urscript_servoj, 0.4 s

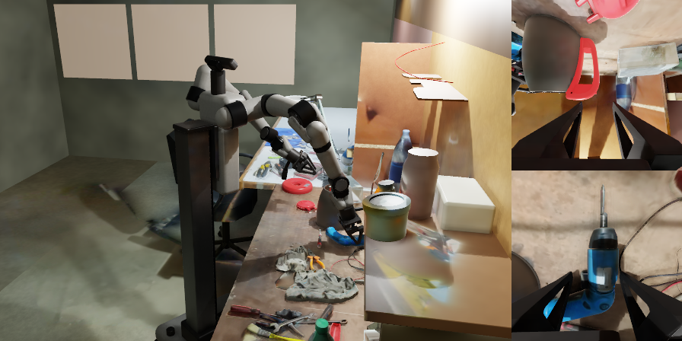R joints -10 101 -56 -97 109 9 4, 252 -553 32, 27 -17 -95, -54 -84 0, 76. L joints -60 8 -98 -109 -102 -2 -53, 350 -238 188, 57 -59 -57, 71 70 0, 48. Torso joints 707. Base. Camera -1035 -1509 868, 60 72 -34, 77 -64 0
servoj([-0.1829, 1.7570, -0.9794, -1.6882, 1.9013, 0.1493, 0.0748]) # right
rq_move(41) # right
servoj([-1.0451, 0.1473, -1.7122, -1.9024, -1.7867, -0.0397, -0.9312]) # left
rq_move(119) # left
set_torso([0.707])
set_base([0.000, 0.000, 0.0000])

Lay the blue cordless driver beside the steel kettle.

servoj([-0.2301, 1.8303, -1.0062, -1.7647, 1.9175, 0.1654, 0.0748]) # right
rq_move(40) # right
rq_move(114) # left
set_base([0.000, 0.000, -0.0003])
